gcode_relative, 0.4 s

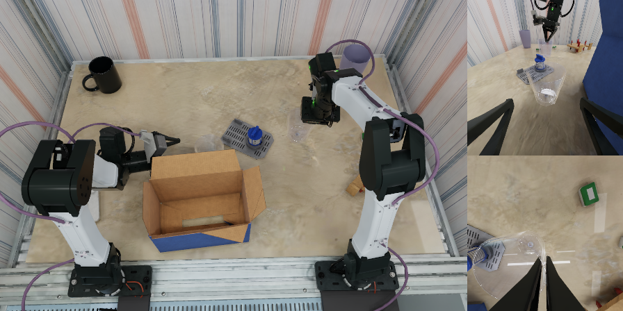R 423 -242 92, 26 0 -97, -10 -99 -3, 7. L 321 143 86, 28 -94 -21, -96 -29 1, 90. Camera -169 -2 936, 50 0 -87, -2 -100 -1

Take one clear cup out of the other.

T1 G91 G1 X-1.2 Y-0.2 Z-3.4 A0.0 B0.1 C-0.1 S0.0
T2 G91 G1 X0.0 Y0.0 Z0.0 A0.0 B0.0 C0.0 S91.0
